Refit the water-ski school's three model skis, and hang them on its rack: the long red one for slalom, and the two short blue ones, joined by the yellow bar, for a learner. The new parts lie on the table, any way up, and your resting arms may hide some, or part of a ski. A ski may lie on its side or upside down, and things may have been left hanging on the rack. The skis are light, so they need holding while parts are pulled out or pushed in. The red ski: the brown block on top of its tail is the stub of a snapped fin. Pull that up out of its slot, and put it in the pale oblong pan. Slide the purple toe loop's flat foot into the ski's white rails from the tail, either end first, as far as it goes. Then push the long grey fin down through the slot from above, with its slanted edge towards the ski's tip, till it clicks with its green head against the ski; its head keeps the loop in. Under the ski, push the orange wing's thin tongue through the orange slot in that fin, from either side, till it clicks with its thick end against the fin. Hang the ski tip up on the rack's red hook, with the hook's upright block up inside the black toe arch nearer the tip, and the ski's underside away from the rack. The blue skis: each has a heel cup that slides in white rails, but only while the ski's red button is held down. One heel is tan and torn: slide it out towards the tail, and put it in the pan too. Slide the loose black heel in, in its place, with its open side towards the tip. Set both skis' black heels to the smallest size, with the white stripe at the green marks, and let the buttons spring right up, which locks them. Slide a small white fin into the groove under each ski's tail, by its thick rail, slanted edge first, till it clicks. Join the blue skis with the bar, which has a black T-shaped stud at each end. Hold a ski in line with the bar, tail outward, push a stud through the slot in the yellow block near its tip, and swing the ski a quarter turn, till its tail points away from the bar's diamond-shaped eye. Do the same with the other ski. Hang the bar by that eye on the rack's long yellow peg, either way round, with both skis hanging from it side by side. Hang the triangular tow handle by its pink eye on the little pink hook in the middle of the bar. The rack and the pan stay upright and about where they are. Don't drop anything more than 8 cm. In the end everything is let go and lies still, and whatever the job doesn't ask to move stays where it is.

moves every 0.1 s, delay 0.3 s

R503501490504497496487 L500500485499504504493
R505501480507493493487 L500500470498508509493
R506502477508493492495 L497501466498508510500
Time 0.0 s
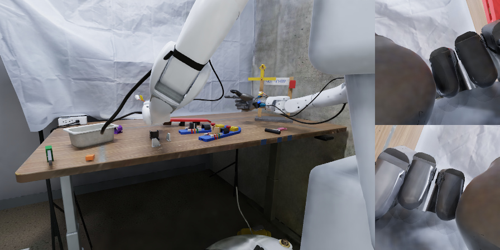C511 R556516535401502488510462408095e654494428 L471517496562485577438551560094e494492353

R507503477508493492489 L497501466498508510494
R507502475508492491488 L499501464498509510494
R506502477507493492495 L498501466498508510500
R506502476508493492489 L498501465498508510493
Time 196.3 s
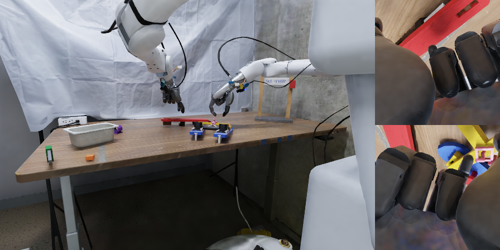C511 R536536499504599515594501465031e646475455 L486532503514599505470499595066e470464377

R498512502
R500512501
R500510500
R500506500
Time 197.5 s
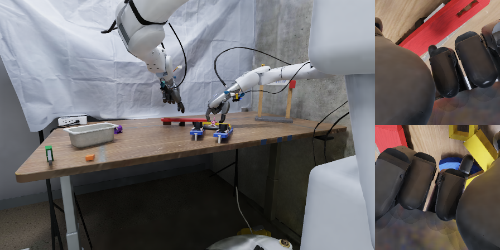C511 R533548502504599515594502465031e639476456 L486532503514599505470499595066e470464377

R500500500500500499485
R499500500500500500485
R499500500500500500485
hold
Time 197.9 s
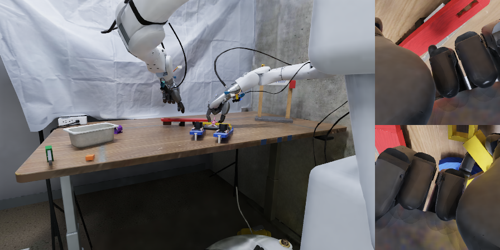C511 R533548502504599515594501465017e639476456 L486532503514599505470499595066e470464377

hold
hold
hold
R504484502507500497490
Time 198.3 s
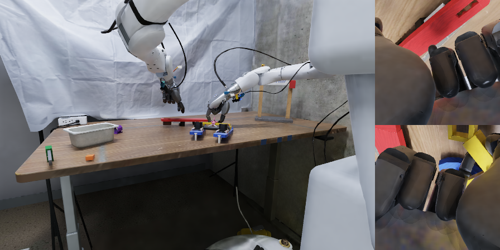C511 R533548502504599515594501465017e639476456 L486532503514599505470499595066e470464377

R508468505513500495490
R508457506517499495490
R508455507518500495490
R511456506518500495490
R513458506518499495490
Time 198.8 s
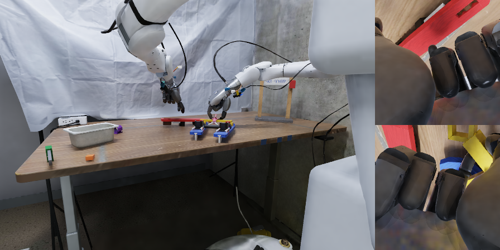C511 R536542503510596526594499465017e643476456 L486532503514599505470499595066e470464377

R516459508518499494490
R517459508519500494490
R518459508519500495490
R518461507519499495490
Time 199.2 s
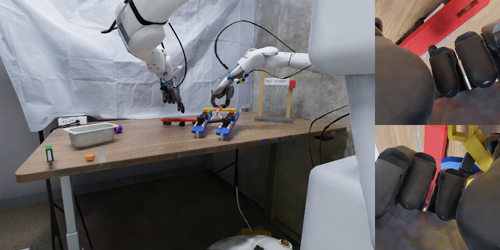C511 R541526506519586548594499465017e650474455 L486532503514599505470499595066e470464377

R521465506519499494490
R522468506519500493490
R523469505519500493490
R523470505519499493490e519486500
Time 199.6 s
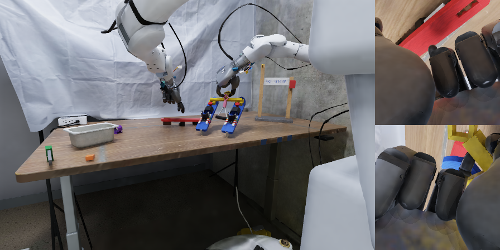C511 R549512509525568568594500465017e656471455 L486532503514599505470499595066e470464377

R529472511515499495490e526479499
R535471519512500496490
R536472524510501497490
R532475522508501498490
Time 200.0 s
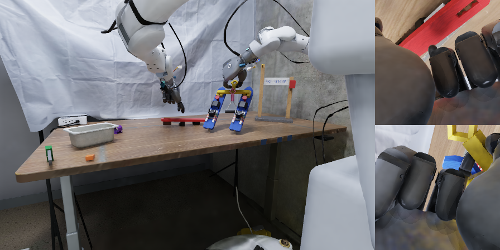C511 R558501511531547583594499466017e663467455 L486532503514599505470499595066e470464377

R527480518507500498490
R527480519507500498490
R528479520508500498490
R527479519508501498490
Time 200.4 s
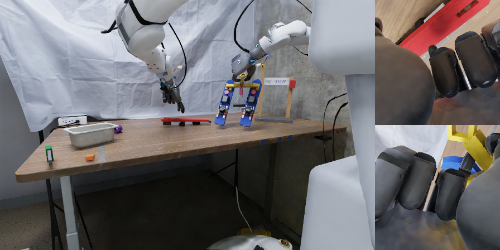C511 R570493518532536588594499466017e673457453 L486532503514599505470499595066e470464377

R528480519508501497490
R528480520509500497490
R527480520509501497490
R528482520510501497490e515485485
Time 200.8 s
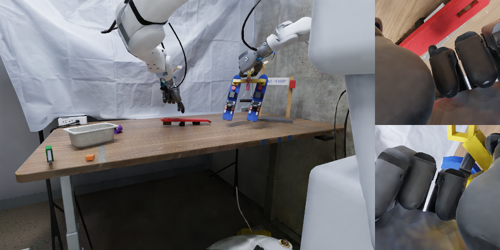C511 R580487525533527590594499466017e681449449 L486532503514599505470499595066e470464377

R527483520511500497490e514484484
R528485520510501497490
R528488521511501495490
R527487521513501495490
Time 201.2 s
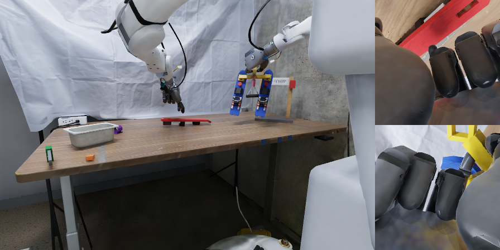C511 R590481532534515593594500466017e687441445 L486532503514599505470499595066e470464377

R525491519512501496490
R515497510506500497490
R511500509507500497490e502519492
R510496511511500496490e501525492
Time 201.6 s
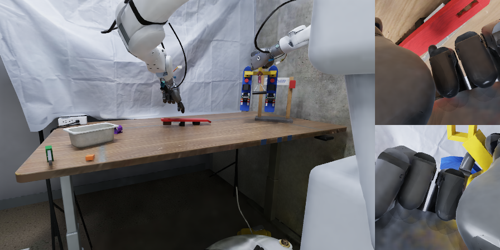C511 R600476541535498594594500465017e691439439 L486532503514599505470499595066e470464377

R512498512510501497490
R508499509507501498490
R503500507507500498490e498525494
R499502505508500498490e496532493
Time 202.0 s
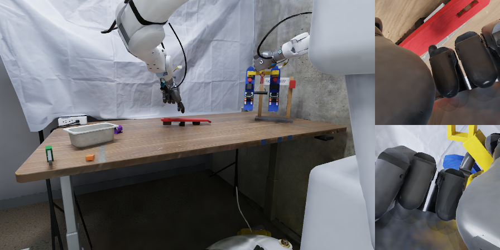C511 R605476545534485593594499466017e692445436 L486532503514599505470499595066e470464377

R499504504507501499490
R498504504507500499490
R498500505508500499490e494523495
R498500504507500499490e494524494
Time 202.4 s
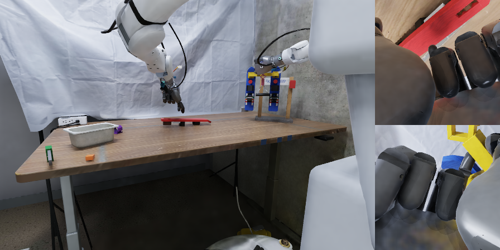C511 R606478547533475591594498465017e691453434 L486532503514599505470499595066e470464377

R500499502503501500490
R500497501
R500493501
R499491501
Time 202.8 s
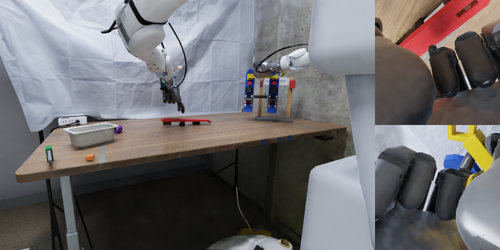C511 R606480548533467589594499465017e689461432 L486532503514599505470499595066e470464377

R499492501
R499493501
R500495501
R500497500
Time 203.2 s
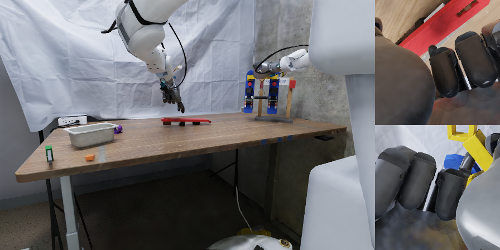C511 R606481548533468589594498465017e689461432 L486532503514599505470499595066e470464377

hold
hold
hold
hold
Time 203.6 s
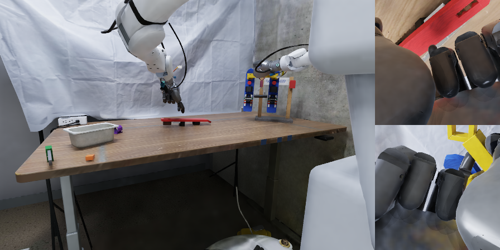C511 R606479548533467588594499465017e689461432 L486532503514599505470499595066e470464377

hold
hold
hold
hold
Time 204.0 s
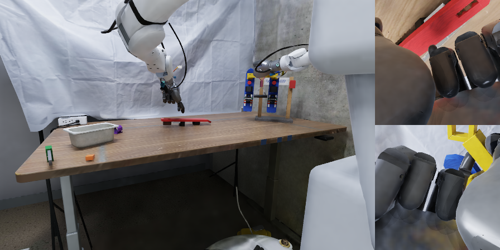C511 R606479548533467588594499465017e689461432 L486532503514599505470499595066e470464377

hold
R503500507499499501490
R505500513
R508501515
R507501513
R504504510e496511498
R503506509e495513498
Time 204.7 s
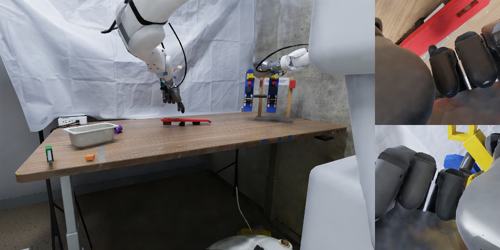C511 R607479551532468589594500466017e689461432 L486532503514599505470499595066e470464377

R505506511
R506504513
R505503510
R504503508
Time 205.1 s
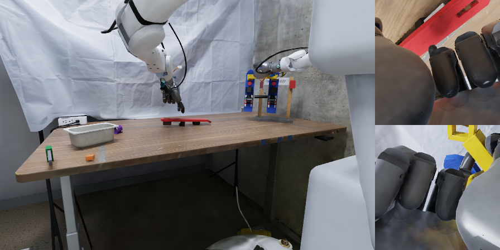C511 R608480555532467589594500466017e688464432 L486532503514599505470499595066e470464377

R503504508
R503502509
R503501508
R502503506
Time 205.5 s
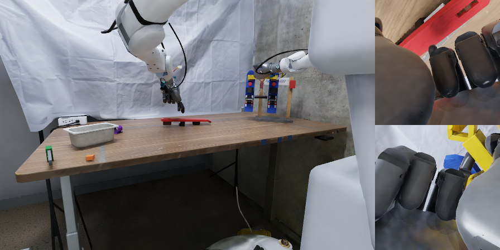C511 R610481558532467589594500466017e687464433 L486532503514599505470499595066e470464377

R502505505
R501506504
R501504502
R501503501
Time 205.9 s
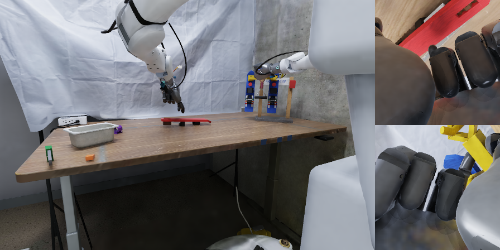C511 R611482561533467589594500466017e686465434 L486532503514599505470499595066e470464377

R500503501
R500503501
R501503500
R501503500
R500503500
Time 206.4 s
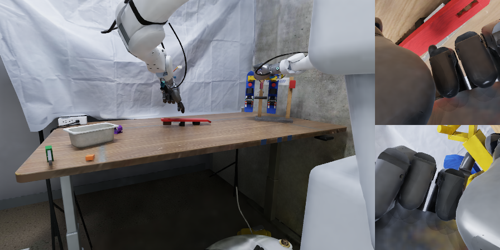C511 R611482561532467589594500466017e686465434 L486532503514599505470499595066e470464377

R500502500
R501502500
R501502500
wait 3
R500501500499500500519 L501505512
R500501500499500500519 L502509525
R500501500500500500517 L503512532
L502512532
R495500489 L501513531
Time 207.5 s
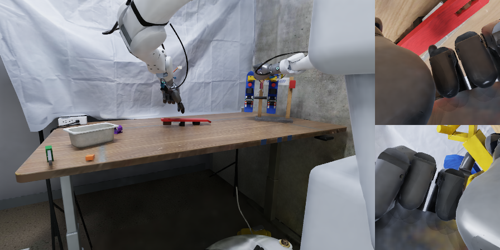C511 R611482562533468589594500466023e686465434 L486533506514599505470499595066e472464380

R492501480 L501513529
R491501483 L500509518
R492500484 L498511507
R493499483 L498515502
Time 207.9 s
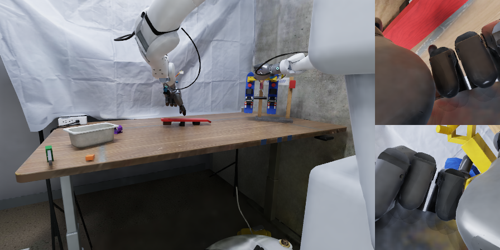C511 R611482560533467589594500465031e686465433 L488538519514599506470499595066e478465393

R492500483 L500517500
R495501490 L500510500
R496500492 L499506500
R496499491 L500505500
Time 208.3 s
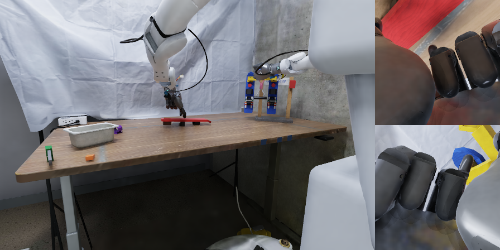C511 R608483553533468589594500465031e688465431 L488542522514599506470499595066e483464399

R495499490 L501506500
R495499491 L501506499
R496499492 L500506499
R496499492 L500505499
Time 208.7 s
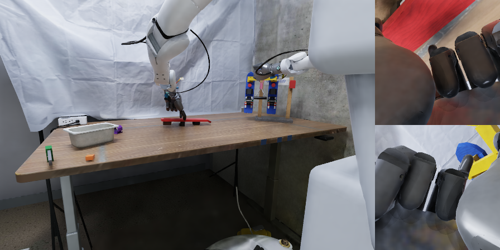C511 R607483550533468589594500465031e688465430 L488545522514599506470499595066e485465400

R496500493e499505496 L501505499
R497499496e499505497 L501503500
R498499498 L501503499
R498499499 L500502499500501500460
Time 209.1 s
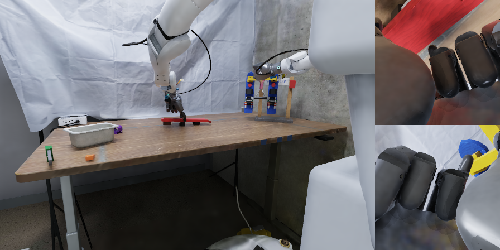C511 R606483547533467589594500465031e689465430 L488546522514599505470499595066e485465401

R498499499 L500501499500501500460
R498499499 L499501499500500500460
L499501500500500500460
L500501500500500500460
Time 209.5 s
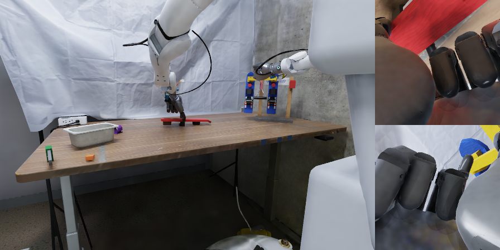C511 R606483547533468589594500465031e689466429 L488547522514599506470499595048e486465401

hold
hold
hold
hold
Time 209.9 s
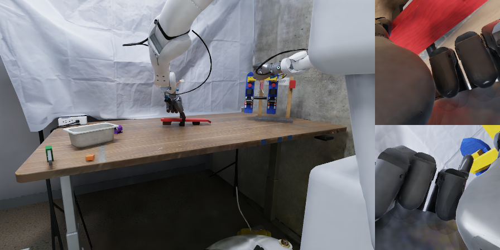C511 R605483546533468589594500466031e689466429 L488547522514599506470499595048e486465401

L502486498
L504472497500499500490
L516474491501494499490
L528483486502490499490
L537494479501491498490
L539497478500492498490
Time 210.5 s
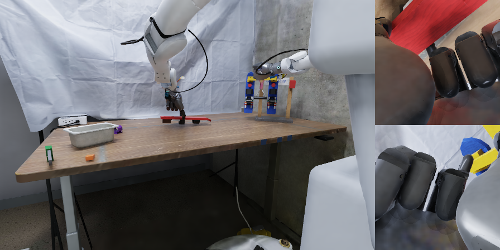C511 R605483546533468589594500466031e689466429 L488542521513599505467500595048e483466397

L535496480501490499490
L535496481501490499490
L537498479501490499490
L537498478501490499490
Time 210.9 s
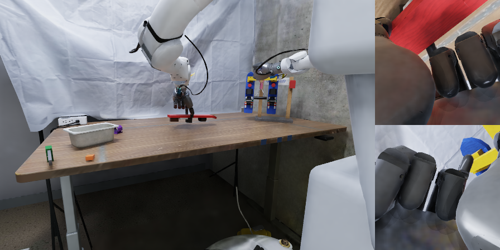C511 R605483546533468589594500466031e689466429 L499540513512599507454500589048e481472386

L539499478500491498490
L538501478500491498490
L537501479500490499490
L534502480500491499490
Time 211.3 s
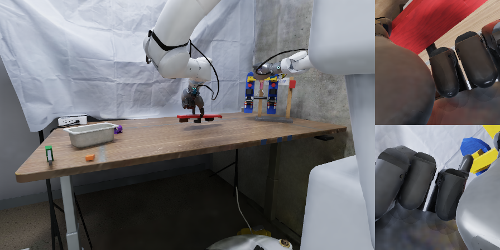C511 R605483546533468589594500466031e689466429 L511539505511599510440499580048e485479382

R489495491494502503509 L524511488500495499490
R479490482489503507509 L512518495e519515493
R476482482492502507505 L503518498e515514491
R477482483492502507505 L500514498
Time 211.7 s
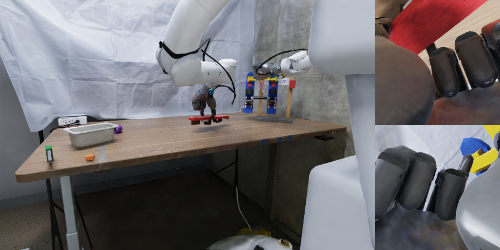C511 R605483546534470589594500465033e688466429 L523540497510599511430499572048e492484383

R474487479489503508505 L498508501
R476485483492502508500 L498504503
R475488484492502508510 L499502502500499500525
R474496480489503509509 L499501500500499500525
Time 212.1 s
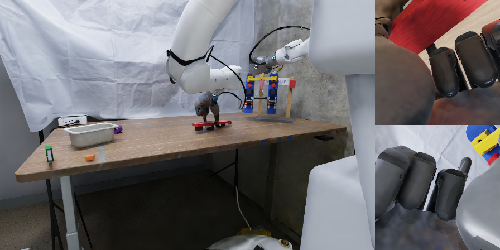C511 R597481538540487591592502460041e683471432 L525547496510599511430500571048e497488381

R476495483491502507505 L499501500500500500522e504504496
R477497484491502507505 Le505504495
R475502481489503508500
R477503483491502507500
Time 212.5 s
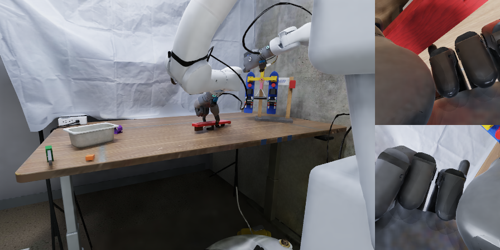C511 R588479530543505590590505456050e672479437 L525547496510599512429499571066e498489380

R477505484491503507510e474509507 L497486499
R476510481488504508510e472509505 L495473497
R477509483490502507506 L496471500501500499500
R478510484490502507500 L493472496504501494500e489500483
